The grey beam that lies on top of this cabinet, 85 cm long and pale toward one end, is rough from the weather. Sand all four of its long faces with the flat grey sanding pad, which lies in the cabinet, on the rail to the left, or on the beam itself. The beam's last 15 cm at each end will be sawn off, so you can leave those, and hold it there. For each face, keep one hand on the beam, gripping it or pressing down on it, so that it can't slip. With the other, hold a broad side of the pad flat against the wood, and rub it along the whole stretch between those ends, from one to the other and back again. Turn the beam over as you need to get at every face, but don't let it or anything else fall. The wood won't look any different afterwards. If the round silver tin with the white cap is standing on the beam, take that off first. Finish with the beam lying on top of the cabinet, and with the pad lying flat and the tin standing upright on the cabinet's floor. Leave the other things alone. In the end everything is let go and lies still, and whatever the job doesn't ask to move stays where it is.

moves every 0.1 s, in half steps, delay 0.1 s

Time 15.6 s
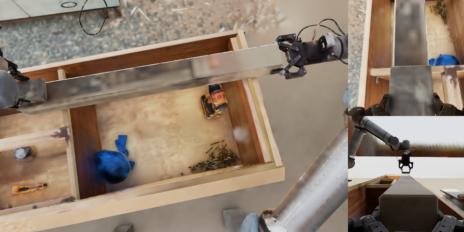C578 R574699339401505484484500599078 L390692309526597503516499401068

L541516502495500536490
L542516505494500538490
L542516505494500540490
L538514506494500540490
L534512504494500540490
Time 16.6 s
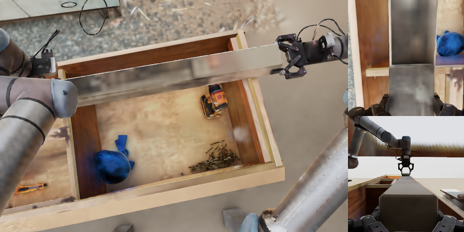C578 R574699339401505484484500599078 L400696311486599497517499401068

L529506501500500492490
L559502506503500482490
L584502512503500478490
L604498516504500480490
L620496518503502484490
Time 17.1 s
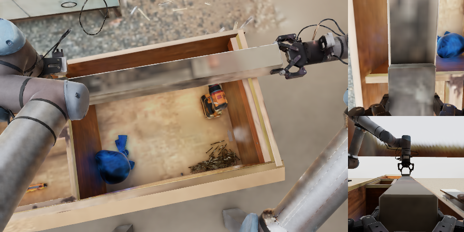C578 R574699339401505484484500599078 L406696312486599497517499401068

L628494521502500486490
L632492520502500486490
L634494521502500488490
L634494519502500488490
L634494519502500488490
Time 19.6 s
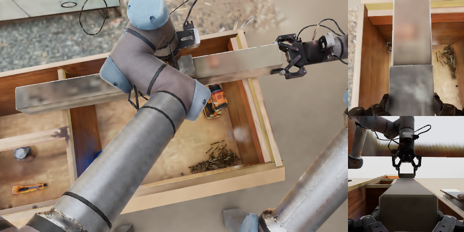C578 R574699339401505484484500599078 L504692328518598502517499401068

L634494519502500488490
L634494519502500488490
L634494519502500488490
L634496519502500488490
L634496519502500488490
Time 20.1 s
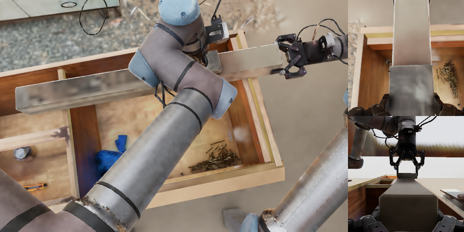C578 R574699339401505484484500599078 L524690331524597504517499401068

L634496519502500488490
L634496519502500488490
L634494519502500488490
L634494519502502488490
L603496513500502492490
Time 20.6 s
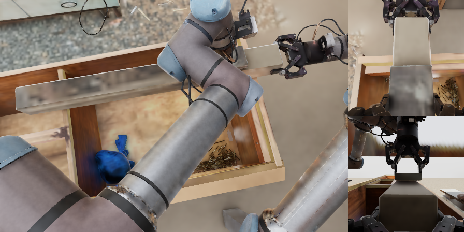C578 R574699339401505484484500599078 L544690334530595505517500401068

L570498509500500494490
L541500504
L521502500
L511502499
L507502498
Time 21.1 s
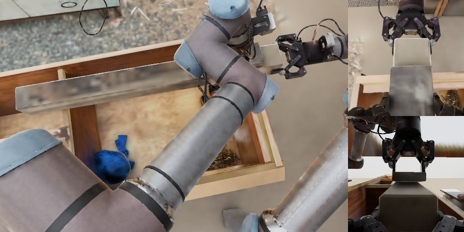C578 R574699339401505484484500599078 L554689336533594505517499401068

L505502497
hold
hold
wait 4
L488504498497502522490
L480508496493502544490
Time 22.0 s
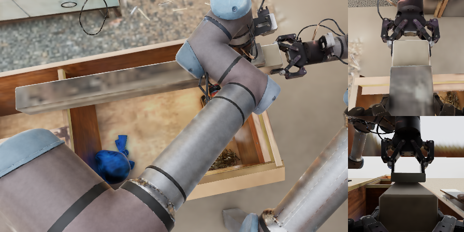C578 R574699339401505484484500599078 L555689336533594505517499401068

L450508491492502546490
L424506487494502540490
L402502484495500528490
L386504483498500520490
L374500482500500515490
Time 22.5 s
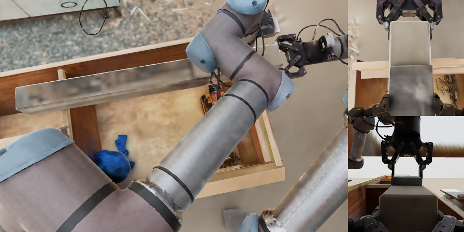C578 R574699339401505484484500599078 L548691334515599501516499401068

L371500483498500512490
L369500482499500510490
L369500482499500510490
L370500480499500510490
L372500481500500508490
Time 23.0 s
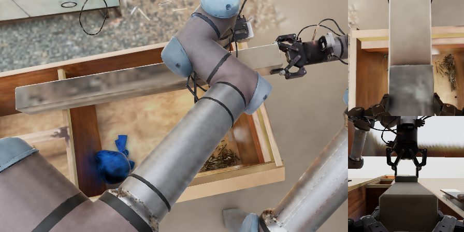C578 R574699339401505484484500599078 L529692331508600500516499401068

L372500481500500508490
L371500483500500508490
L371500483499500510490
L371500483499500510490
L372500481501500511490
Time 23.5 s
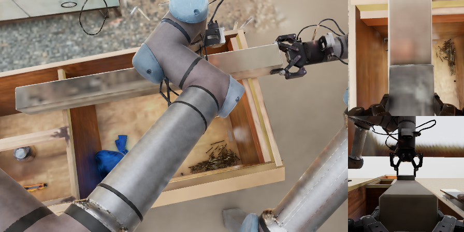C578 R574699339401505484484500599078 L510692328503600499516498401068

L372500481501500511490
L372500481501500511490
L372500481500500508490
L371500483500500508490
L371500483500500508490
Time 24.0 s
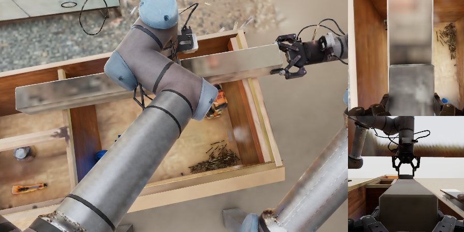C578 R574699339401505484484500599078 L491693325498600498516499401068

L371500483499500510490
L371500483499500510490
L372500481499498510490
L370502480499498510490
L370502480499500510490
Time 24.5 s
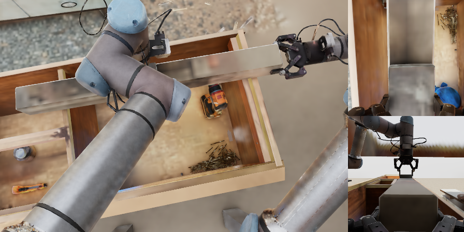C578 R574699339401505484484500599078 L472694322493600497516499401068

L372502481500500508490
L370502480499500510490
L370502480499500510490
L370502480501500511490
L370502480501500511490
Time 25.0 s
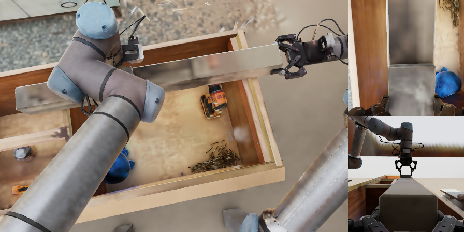C578 R574699339401505484484500599078 L453695319488599497516499401068

L370502480499500510490
L370502480499500510490
L368502480499500510490
L368502480499500510490
L368502480499500510490
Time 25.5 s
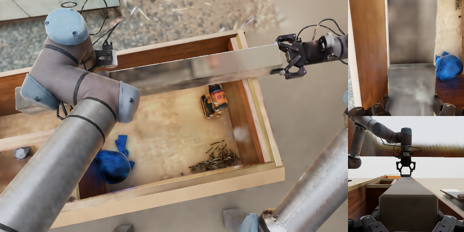C578 R574699339401505484484500599078 L434695316483599496516499401068

L368502480499500510490
L370502480499500510490
L370502480499500510490
L371502479499500510490
L369502478499500510490
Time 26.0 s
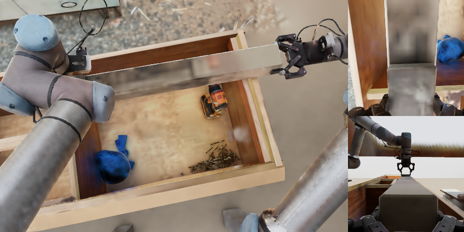C578 R574699339401505484484500599078 L415696313479598496516499401068

L388494482500498508490
L409484484500498506490
L440472490
L468460496
R501496496510500503490 L483460495
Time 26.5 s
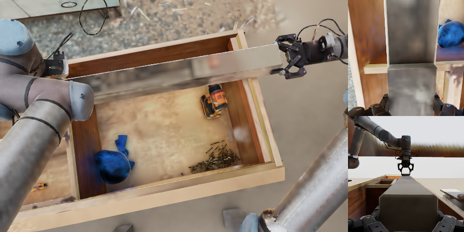C578 R574699339401505484484500599078 L400695310475597495516499401068

R502492494520498504490 L494460494
R502486488537498507490 L499460489
R503480482552498508490 L501460484
R505476478564496509490 L505460478
R506474475572496512490 L506460473
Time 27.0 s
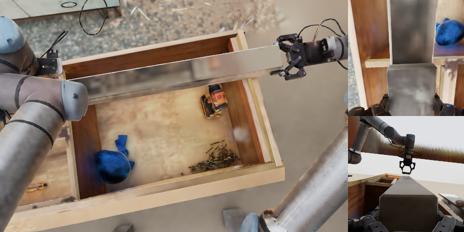C578 R574698338401504484483487598078 L399690309475597495516499401068

R507476471577496514490 L507462471
R510478468583496515490 L508466469
R511484466586496514490 L508472469
R511486466588496515490 L508478467
R511492464588496515490 L508486467
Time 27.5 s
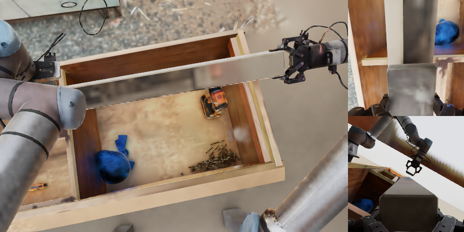C578 R575694333401504483484448584078 L400685304475597495516499401068

R513496464588498515490 L506492466
R513500464588498515490 L506502466
R513504466589498515490 L508508467
R512510468588496515490 L508516469
R512514468586496514490 L508522469
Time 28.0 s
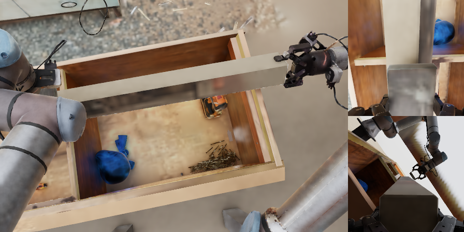C578 R576694328401504484488415551078 L401685299474597495516499401068

R511516472579496514490 L507526471
R510518474576496513490 L506528473
R509518478563498511490 L507524477
R508516481553498510490 L506522481
R508512488537500507490 L504514487
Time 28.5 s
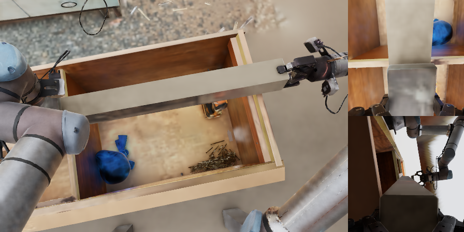C578 R577697323401504483493401513078 L402689294474597495516499401068

R507506492524500505490 L502508492
R506504495514500502490 L501502496
R505502497506500502490
R504502499
R504500501
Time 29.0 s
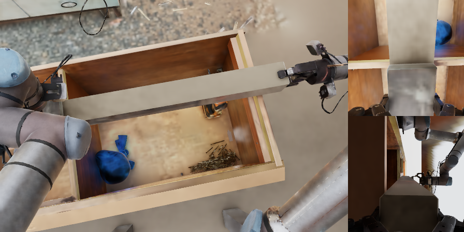C578 R577698322401504484496400501078 L402691293474597495517499401068

hold
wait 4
L504508499501498498490
L509516499499498496490
L515520498501498490490
L519524500502500486490
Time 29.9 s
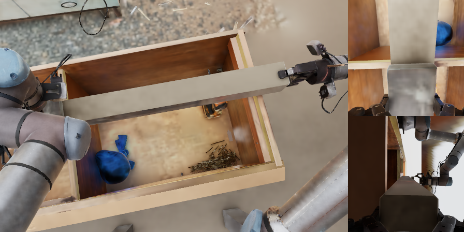C578 R577698322401504483496400500078 L403691293475597496517500401068

L521522498502500482490
L525516501503500478490
L551512505503500478490
L578508512502500480490
L600504514503500484490
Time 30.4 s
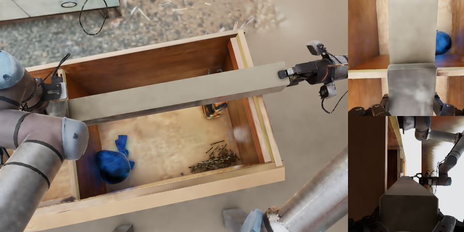C578 R577698322401504483496400500078 L407693294485599497517500401068

L618502518502500486490
L626500520502500488490
L629498521502500488490
L631498522502500488490
L631498522502500488490
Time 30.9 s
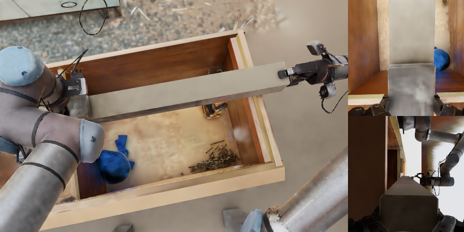C578 R577698322401504483496400500078 L424693296492600498517500401068

L633498523502500488490
L634498521502500488490
L634498521502500488490
L632498520502500488490
L632498520502500488490
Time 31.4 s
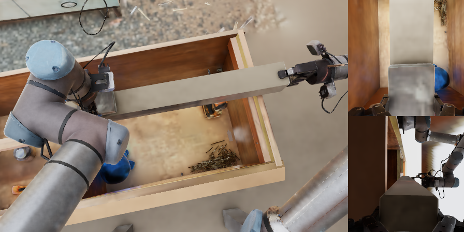C578 R577698322401504483496400500078 L444692300498600499517500401068

L631498522501500490490
L633498523501500490490
L633498523501500490490
L633498523502500488490
L632500520502500488490
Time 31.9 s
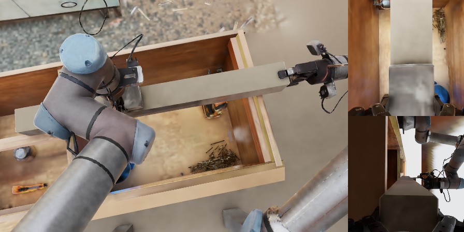C578 R577698322401504483496400500078 L464692303504600500517499401068

L632500520502500488490
L632500520502500488490
L634498521502500488490
L633498523502500488490
L633498523502500488490
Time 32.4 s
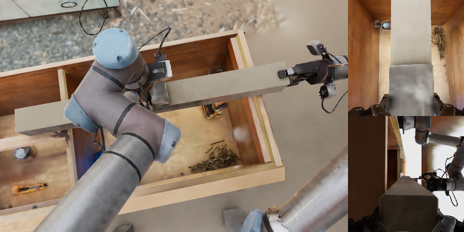C578 R577698322401504483496400500078 L484691307510599501517499401068

L631498522502500488490
L632498520502500488490
L632500520501500490490
L634500521501500490490
L634500521501500490490
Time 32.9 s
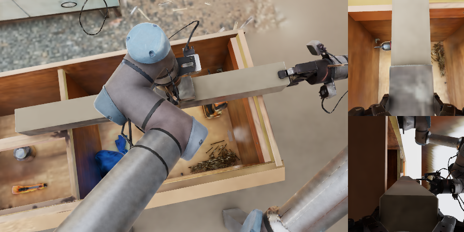C578 R577698322401504483496400500078 L503690310516599502517499401068

L633498523502500488490
L631498522502500488490
L631498522502500488490
L632500520502500488490
L632500520502500488490
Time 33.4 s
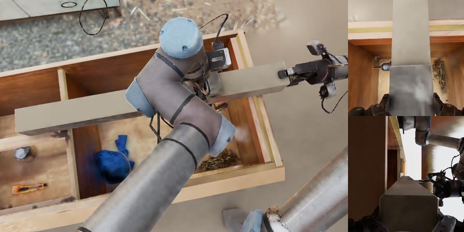C578 R577698322401504483496400500078 L523689313522597503517499401068

L634500521502500488490
L634500521502500488490
L634500521501500490490
L632500520501500490490
L632500520501500490490
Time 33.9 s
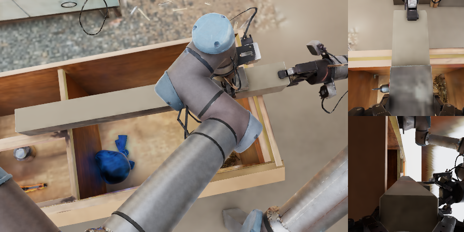C578 R577698322401504483496400500078 L543689317528596504517499401068

L600502516500500492490
L568502511
L538504506
L518504502
L508506500
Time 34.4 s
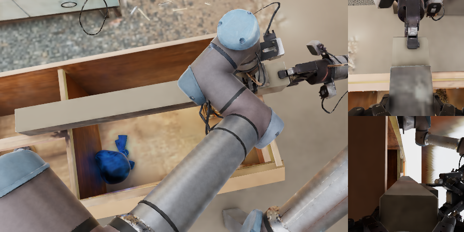C578 R577698322401504483496400500078 L557688319532595505517499401068

L504506499
L503506499
L501504498
hold
hold
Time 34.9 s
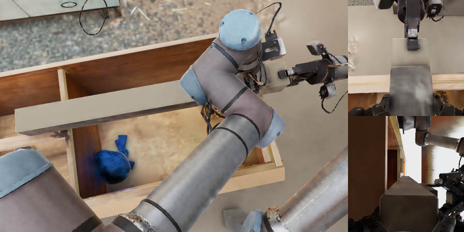C578 R578698322401504483496400500078 L558688319532595505517499401068

hold
L490502499497500516490
L482502497495500530490
L452502493494500532490
L424500489495500530490
L400502486497500522490
L382502482498500518490
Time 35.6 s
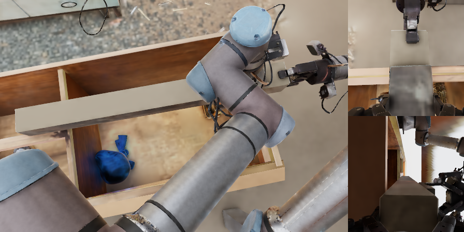C578 R578698322401504483496400500078 L554689318522598503517499401068

L371502483498500514490
L369502482498500514490
L367502482498500512490
L368502480498500512490
L368502480498500512490
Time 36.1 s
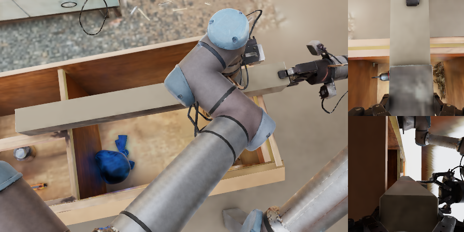C578 R578698322401504483496400500078 L536690315514599501517499401068

L368502480498500512490
L368502480498500512490
L368502480498500512490
L368502480498500512490
L368502480498500512490
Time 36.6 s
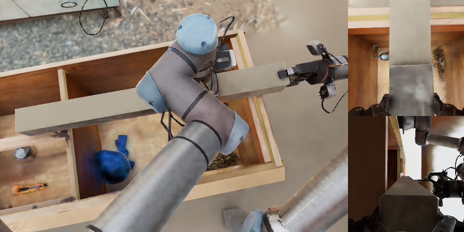C578 R578698322401504483496400500078 L517690312508600500517499401068

L368502480498500512490
L368502480498500512490
L368502480499500510490
L368502480499500510490
L369502478499500510490
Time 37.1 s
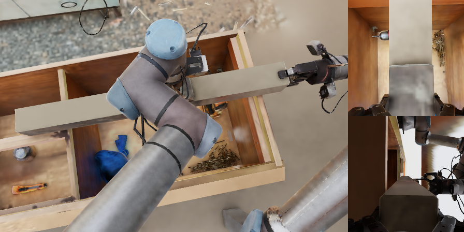C578 R578698322401504483496400500078 L498691309502600499517499401068

L369502478498500512490
L369502478500500513490
L369502478498500512490
L369502478498500512490
L368502480498500512490
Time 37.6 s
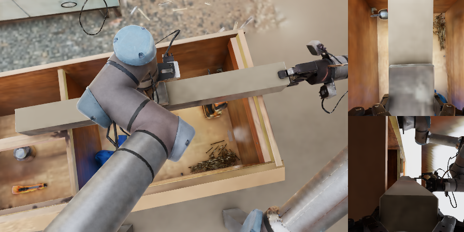C578 R578698322401504483496400500078 L479692306497600498517499401068

L368502480498500512490
L369502478498500512490
L369502478498500512490
L369502478498500512490
L369502478498500512490
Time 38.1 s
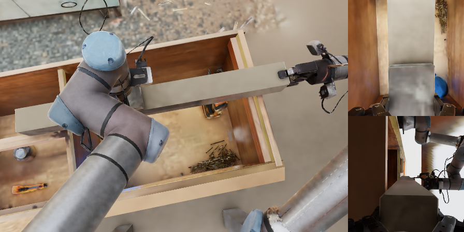C578 R578698322401504483496400500078 L460693302491600497517499401068

L369502478498500512490
L369502478498500512490
L369502478498500512490
L369502478498500512490
L369502478498500512490
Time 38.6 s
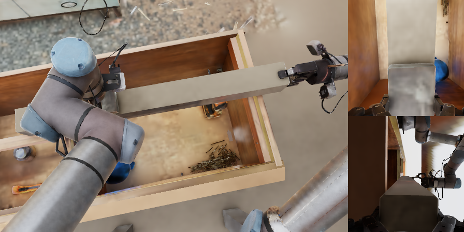C578 R578698322401504483496400500078 L441693299485599496517499401068

L369502478498498512490
L369502478498498512490
L369502478498500512490
L369502476499500510490
L369502476499500510490
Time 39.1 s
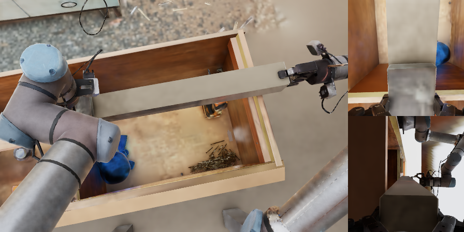C578 R578698322401504483496400500078 L422694296480598495517499401068

L367502475498500512490
L389492480499500510490
L409482484500500506490
L440470490
L466460496
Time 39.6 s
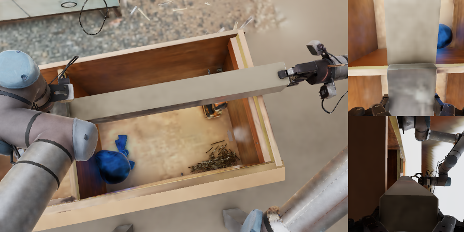C578 R578698322401504483496400500078 L405694293475597495517499401068

R501496496510500501490 L483460493
R502492494522500503490 L492462493
R504486489540498506490 L498462487
R503480484552498508490 L502462482
R505480478564498509490 L503462478
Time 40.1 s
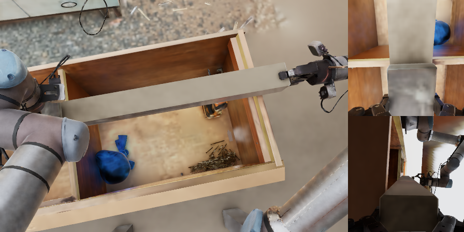C578 R578698321401504484497400492078 L402689291475597495517499401068

R505478476572496512490 L505462472
R506482473578496512490 L505466470
R507484471584496514490 L506468468
R506488468586496514490 L506476466
R506490466588496515490 L506482466
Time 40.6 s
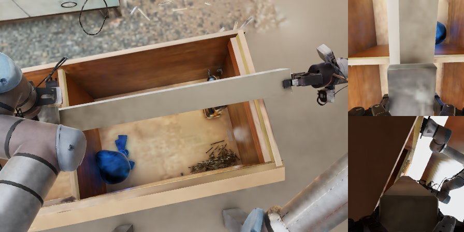C578 R578695317401504483504410456078 L403684287475597495517499401068

R506496466588496515490 L507490464
R506498466588496515490 L507496464
R506504466588496515490 L507506464
R508508467588496515490 L508514467
R508514469586496514490 L508520467
